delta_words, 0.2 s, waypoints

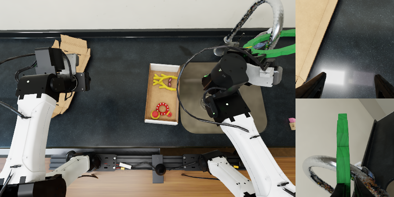R 328 410 245, 86 0 51, 38 66 -65, 11. L -272 588 236, 0 91 42, 100 0 1, 61. Camera 780, -1 96 26, 100 1 0

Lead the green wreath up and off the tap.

R right 2 down 28 near 11 tipaway 10 ccw 4 tipleft 8 close 11 L right 0 tipaway 0 close 1
